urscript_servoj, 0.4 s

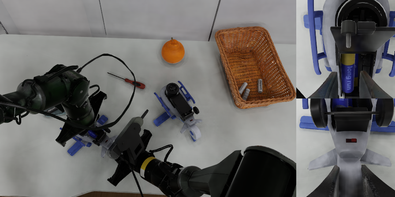R joints 62 123 -45 4 -40 -1, 233 109 62, 41 72 -56, 87 -50 0, 16. L joints -27 99 -57 3 54 -88, 266 181 114, -2 1 -100, 87 -50 -2, 21. Camera 16 0 761, 48 4 -88, 7 -100 0
servoj([1.0795, 2.1527, -0.7896, 0.0776, -0.7057, -0.0132]) # right
rq_move(214) # right
servoj([-0.4800, 1.7211, -0.9986, 0.0479, 0.9477, -1.5279]) # left
rq_move(201) # left

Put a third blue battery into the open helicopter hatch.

rq_move(255) # right
servoj([-0.4385, 1.5899, -1.0710, 0.0561, 1.1015, -1.3397]) # left
rq_move(202) # left
